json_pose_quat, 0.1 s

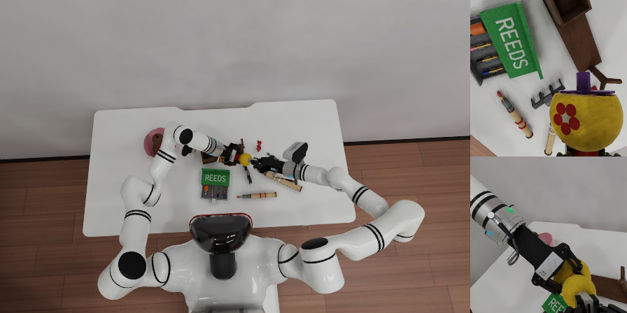R 350 -125 238, 40 73 -55, 61 -66 -44, 11. L 380 -66 195, -4 -57 -82, 91 -36 21, 30. Camera 42 -31 1300, 30 -2 -95, -6 -100 0
{"right": {"position": [0.350, -0.125, 0.238], "rotation": [0.344, -0.850, -0.229, -0.326], "gripper": 0.011}, "left": {"position": [0.380, -0.066, 0.195], "rotation": [0.242, 0.806, 0.510, -0.175], "gripper": 0.030}}

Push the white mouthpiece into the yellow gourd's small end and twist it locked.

{"right": {"rotation": [0.344, -0.850, -0.230, -0.327], "gripper": 0.000}, "left": {"rotation": [0.243, 0.806, 0.510, -0.176], "gripper": 0.000}}
